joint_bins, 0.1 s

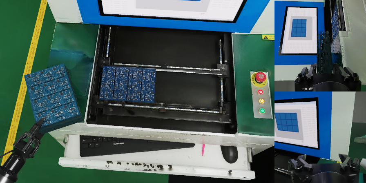R joints -91 21 81 102 67 -35 -30, 536 -453 203, 89 36 -26, 37 -93 -1, 88. L joints 37 19 51 -130 18 5 -51, 389 286 58, 90 -43 -5, -5 1 -100, 39. Camera 142 -22 964, 38 2 -93, 6 -100 0

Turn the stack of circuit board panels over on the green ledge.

128 128 128 128 128 128 128 255 129 124 129 131 130 129 126 0
